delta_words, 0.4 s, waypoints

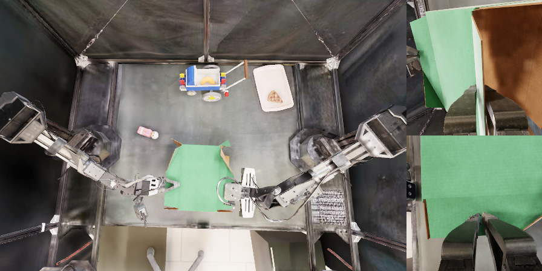R 85 816 -17, -57 82 6, 8 -1 100, 0. L -100 841 -2, 80 59 -6, -59 81 6, 3. Camera 987, -1 98 21, 100 1 0

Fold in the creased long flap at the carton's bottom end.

R left 15 down 57 away 2 tipnear 1 L right 0 tipaway 0 close 3
